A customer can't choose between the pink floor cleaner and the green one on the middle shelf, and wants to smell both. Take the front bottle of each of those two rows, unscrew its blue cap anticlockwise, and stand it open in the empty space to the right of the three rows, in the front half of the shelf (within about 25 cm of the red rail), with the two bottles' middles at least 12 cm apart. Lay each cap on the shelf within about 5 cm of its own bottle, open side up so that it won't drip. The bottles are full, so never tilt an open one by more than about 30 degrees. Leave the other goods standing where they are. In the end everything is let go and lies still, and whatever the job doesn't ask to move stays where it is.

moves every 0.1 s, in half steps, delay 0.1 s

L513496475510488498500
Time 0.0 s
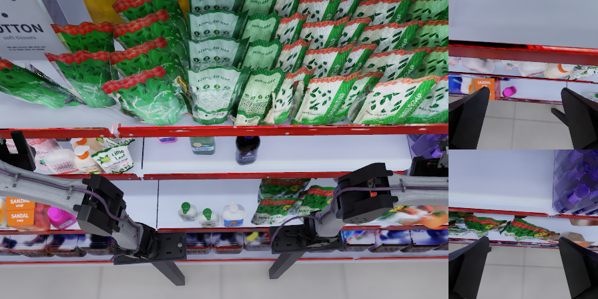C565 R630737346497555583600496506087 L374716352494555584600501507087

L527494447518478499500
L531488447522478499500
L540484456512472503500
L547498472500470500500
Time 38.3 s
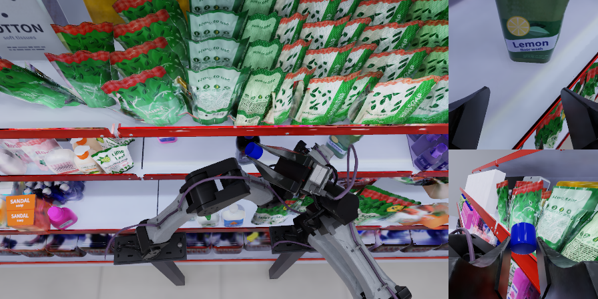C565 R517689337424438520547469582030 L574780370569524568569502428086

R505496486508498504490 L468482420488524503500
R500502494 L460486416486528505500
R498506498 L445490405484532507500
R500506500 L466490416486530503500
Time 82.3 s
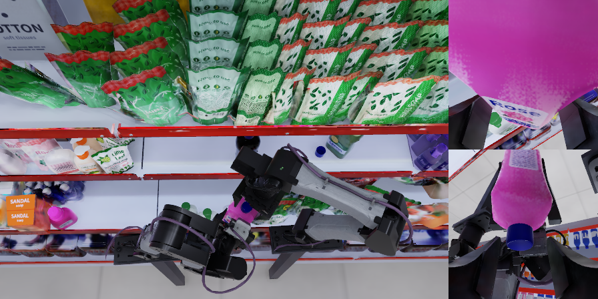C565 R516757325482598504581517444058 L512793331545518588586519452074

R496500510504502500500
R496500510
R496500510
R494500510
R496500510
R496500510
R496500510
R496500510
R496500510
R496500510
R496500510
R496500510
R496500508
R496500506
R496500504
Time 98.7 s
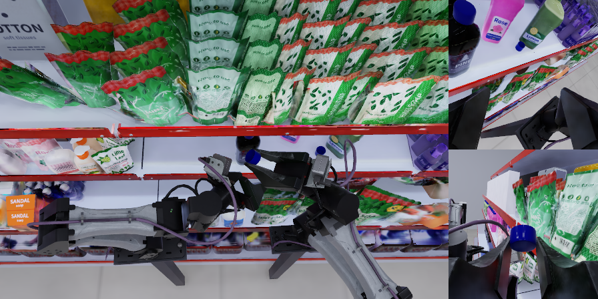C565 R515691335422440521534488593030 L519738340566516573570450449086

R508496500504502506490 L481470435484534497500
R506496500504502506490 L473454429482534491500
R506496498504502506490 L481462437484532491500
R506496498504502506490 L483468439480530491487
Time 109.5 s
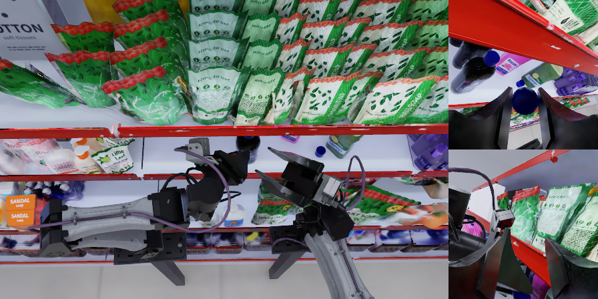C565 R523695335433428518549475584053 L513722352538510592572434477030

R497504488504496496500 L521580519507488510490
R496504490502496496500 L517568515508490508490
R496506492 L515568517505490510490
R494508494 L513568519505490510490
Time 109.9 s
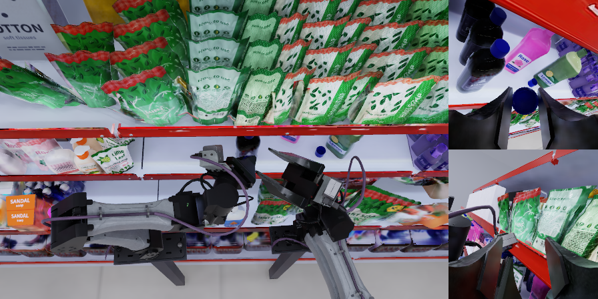C565 R523695334433428517549474583053 L517735354534511593577440479030

R494506494 L517582521505490514490
R494506494 L509572518503492514490
R496506494 L511568523503494516490
R496506494 L519564527501494516490
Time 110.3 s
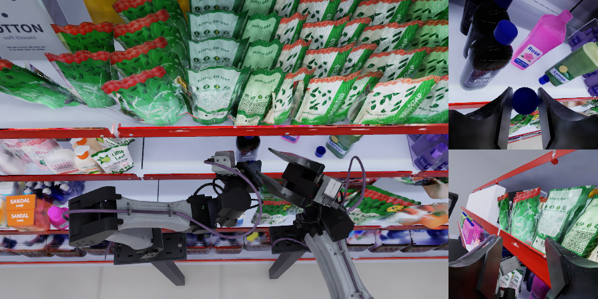C565 R524695334433428517549474583053 L522746356531513594582446480030

R496506494 L524580531499494524490
R494506494 L517564527499494520490
R494506494 L519552525497498518490
R494506494 L523552527495500520490
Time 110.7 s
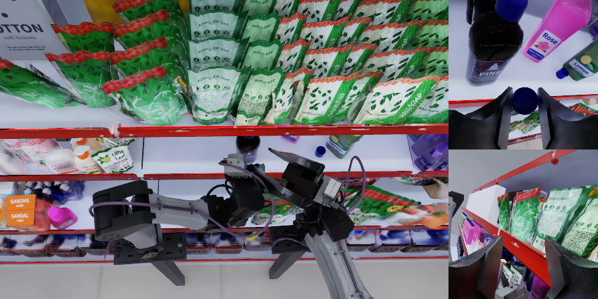C565 R524695334433428517549474583053 L525757358527518594588456483030

R496506494 L527570529493500528490
R496506494 L524584533490500536490
R496506494 L518590535488498543490
R494506494 L509576530490498540490
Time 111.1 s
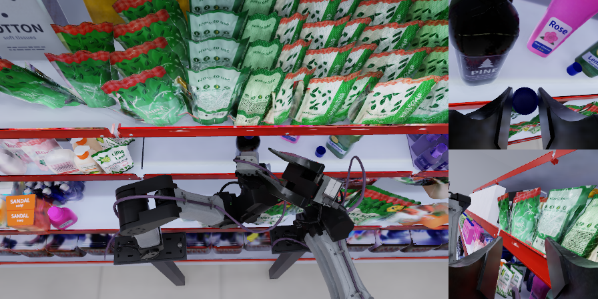C565 R524695334433428517549474584053 L531766362524524594593465486030

R494506494 L516570537488498541490
R494506494 L524566543486498543490
R496506494 L530564550484496543490
R496506494 L525568553480498547490
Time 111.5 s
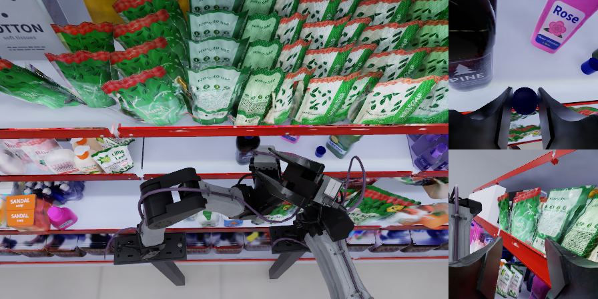C565 R524695334433428517549474584053 L539774370517532593597479489030

R496506494 L517572555477498551490
R494506494 L506570548478498549490
R494506494 L502558548482498537490
R494508494 L498546542487498525490
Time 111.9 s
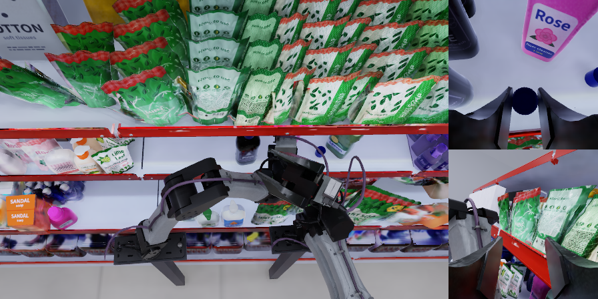C565 R524695334433428517549474584053 L547778377511540591599490492030

R496506494 L500536542491496518490
R496506494 L500532540493496514490
R496506494 L498530534495498512490
R494506492 L491534526495498514490
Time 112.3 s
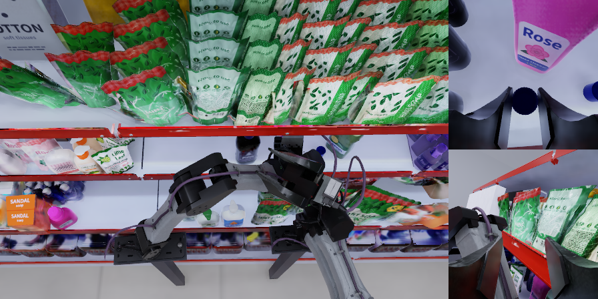C565 R524695334433428517549474584053 L551779383508542590600492495030

R494506494 L483542517495498514490
R494506494 L481546513495500514490
R496506494 L477550511495500512490
R496506494 L477550511495498512490
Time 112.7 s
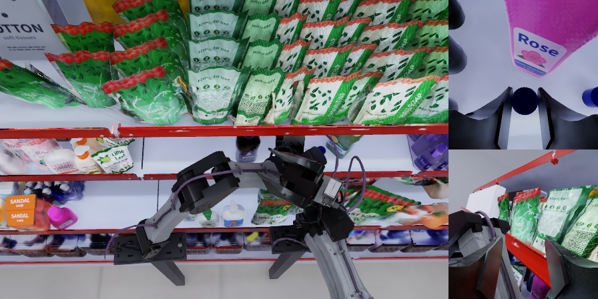C565 R524695334433428517549474584053 L551780385508543590600493495030

R496506494 L472544509497496512490
R494506494 L468542506497494512490
R494506494 L466538506497494512490
R494506494 L466536506497494512490
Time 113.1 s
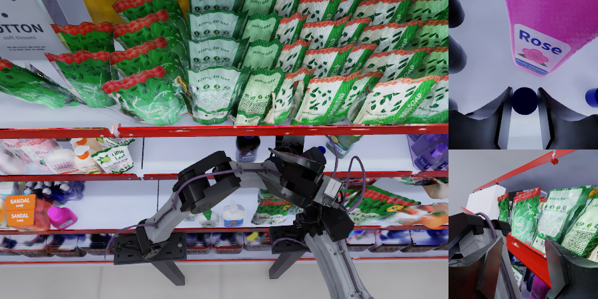C565 R524695334433428517549474584053 L551781385507543590600493495030

R496506494 L466536506497494512490
R496506494 L466536506497494512490
R496506494 L466536506497494512490
R494506494 L466536506497494512490
R494506494 L468534504497496512490
R494506494 L476528503498496510490
R496506494 L488516501500498506490
R496506494 L494508500
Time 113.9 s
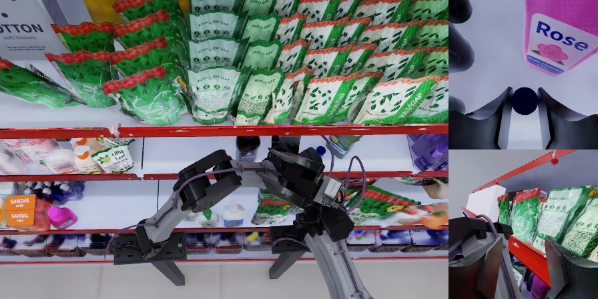C565 R524695334433428517548474584053 L548785386504545589600497497030

R496506494 L494506500
R494506494 L496504500
R494506494 L496506500
R494506494 L496506500
R496506496 L496506500
R496506494 L496506500
R496506494 L496506500
R494506494 L496504500
R494506494 L496504500
R494506494
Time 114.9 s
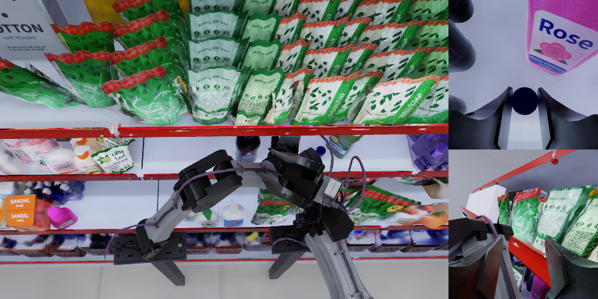C565 R524695334433428517548474584053 L547785386503544590600498498030

R496506494
R496506494
R496506494
R494506494 L525496513504504494490
R494506494 L549494526507506486490
R494506494 L552504533507506486490
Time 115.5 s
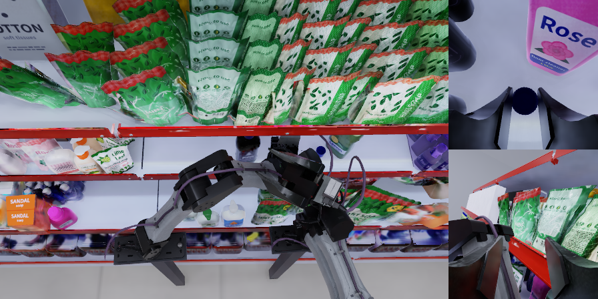C565 R524695334433428517548474584053 L548787386503544590600498497030

R496506494 L552504537507506486490
R496506494 L541500526505506488490
R496506494 L529508513500506492490
R494506494 L518516505498508498490
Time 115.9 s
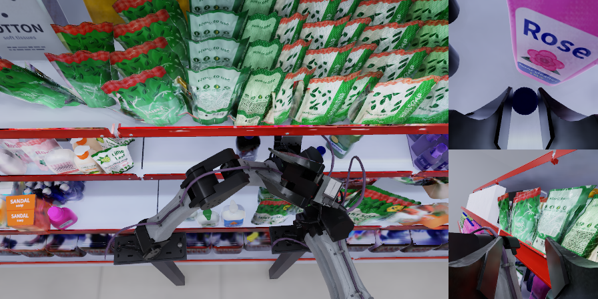C565 R524695334433428517548474584053 L551789390504541591600495497030

R494506494 L512524501496506502490
R494506494 L506526496494506504523
R496506494 L502528494492506508523
R496506494 L500514492494504506521
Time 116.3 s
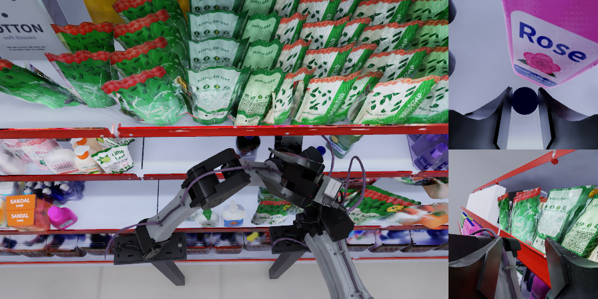C565 R524695334433428517548474584053 L551790390505540591600494497051

R496506494 L502492492496502502500
R494506492 L487484477494500508500
R494506494 L472474463493496514500
R496506494 L498434452496502502500
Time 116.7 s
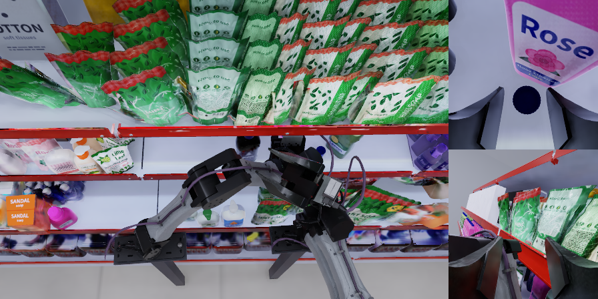C565 R524695334433428517548474584053 L550791390502541591600497499051

R496506494 L529392447501510488500
R496506494 L536388430505526476535
R494506494 L526400415507540472535
R494506494 L517430435505534476521
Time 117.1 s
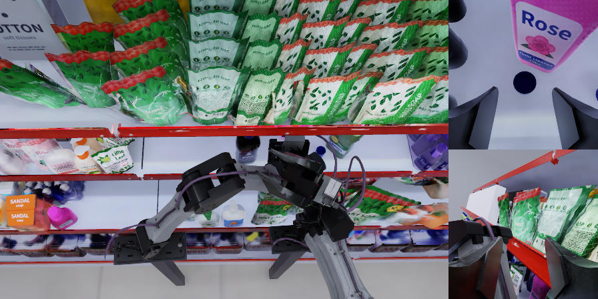C565 R524695334433428517548474584053 L549784382507541591600497494076

R494506494 L513438443507536482500
R496506494 L509436444507536482500
R496506494 L489430429509540486500
R496506494 L487424431509540486500
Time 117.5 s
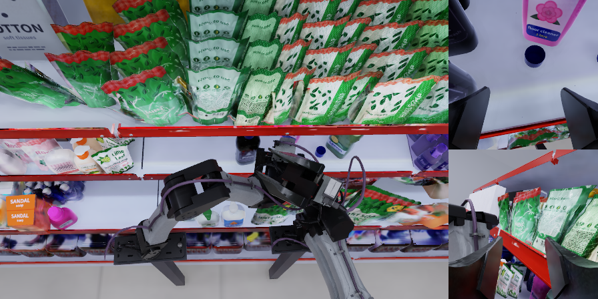C565 R524695334433428517548474584053 L542782371520541589598497479086

R494506494 L483426435507540486500
R494506494 L475436439504538490500
R494506494 L488446451504532492500
R496506494 L492442450504532492500
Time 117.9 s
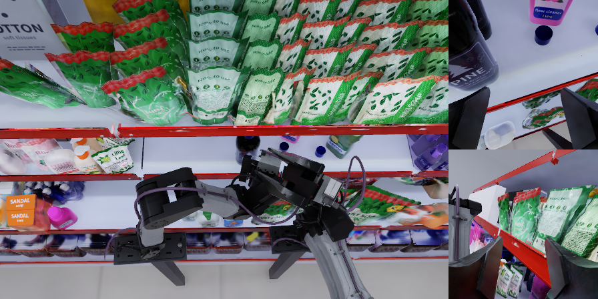C565 R524695334433428517548474584053 L533778364531540587594499467086

R496506494 L494442450502530494500
R496506494 L489440447502530496500
R494506494 L492444454502528496500
R494506494 L492460458500524500500
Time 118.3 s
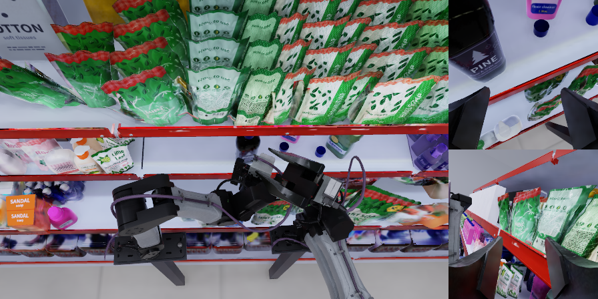C565 R524695334433428517548474584053 L528772357540538584590499457086

R494506494 L494474464500520504500
R496506494 L502466468500518498500
R496506494 L507456470500518490500
R496506494 L509464474498516492500
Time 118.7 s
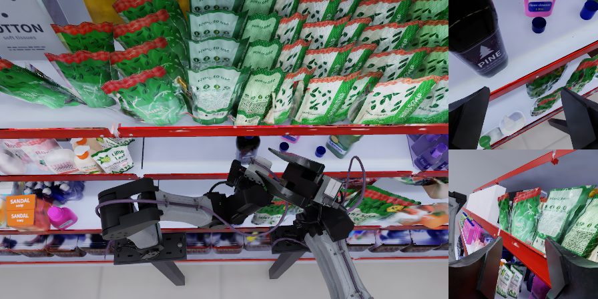C565 R524695334433428517548474584053 L526770355542538582589501454086

R496506494 L511478479498516496500
R494506494 L513490481498514500500
R494506494 L513490481498514498500
R494506494 L513488481498512498500
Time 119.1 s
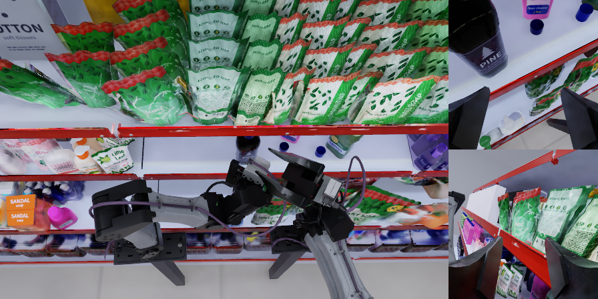C565 R524695334433428517548474584053 L526768354544537582588500453086

R496506494 L513488481498512498500
R496506494 L515486483498512496500
R496506494 L515486485498512496500
R496506494 L515484485498512496500
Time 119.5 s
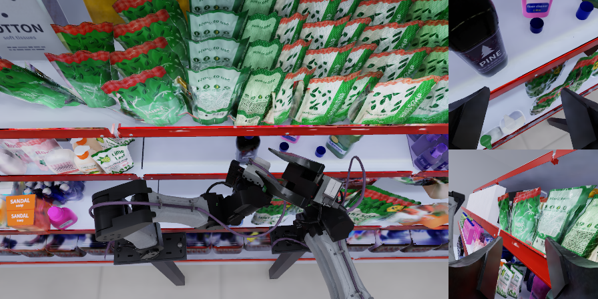C565 R524695334433428517548474584053 L526769354544538581588500452086

R494506494 L515486485498512496500
R494506494 L515484485498512496500
R494506494 L515484485498512496500
R496506494 L513484485498512496500
R496506494 L513484485498512496500
R496506494 L513484485498512496500
R496506494 L513484485498510496500
R494506494 L513484485498510496500
R494506494 L513484487498510496500
R494506494 L513482489500508496500
R496506494 L513482489500508494500
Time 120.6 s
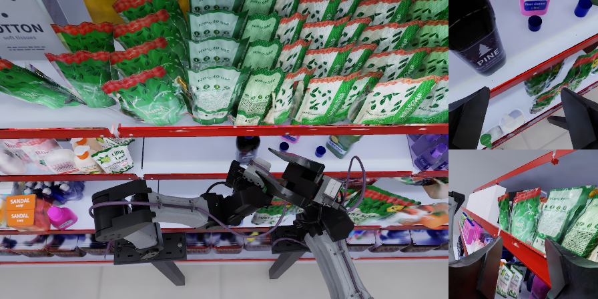C565 R524695334433428517548474584053 L526769353545539581587501451086

R496506494 L513482489500508494500
R496506494 L510482491500508494500
R496506494 L510482491500508494500
R494506494 L511482489500508494500
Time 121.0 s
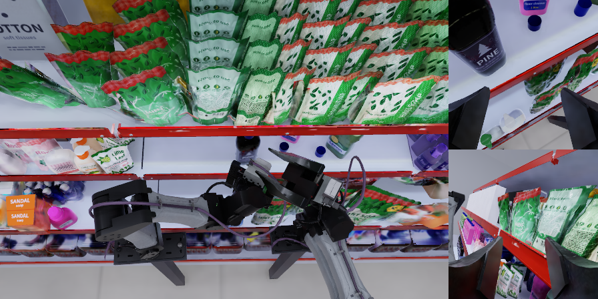C565 R524695334433428517548474584053 L526769353545539580587501451086

R494506494 L512480491500508494500
R494506494 L512480491500508494500
R496506494 L512480491500506494500
R496506494 L512480491500506492500
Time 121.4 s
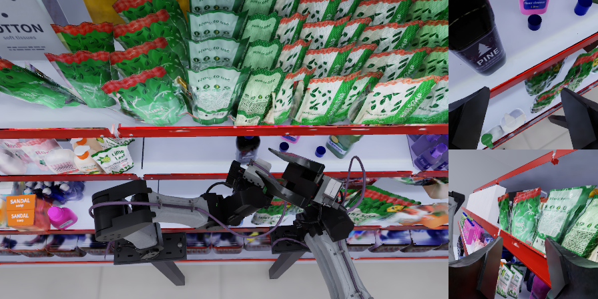C565 R524695334433428517548474584053 L526769353545539580587502450086

R496506494 L512480491498506492500
R496506494 L512480491498506492500
R494506494 L512480491500506492500
R494506494 L512480491500506492500
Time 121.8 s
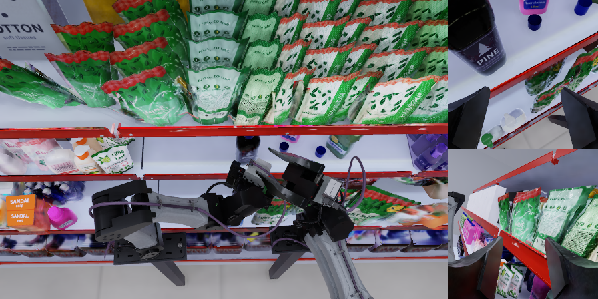C565 R524695334433428517548474584053 L526769353545539580587502450086

R494506494 L512480491498506492500
R496506494 L512480491498506492500
R496506494 L512480491498506492500
R496506494 L512480491500506492500
done
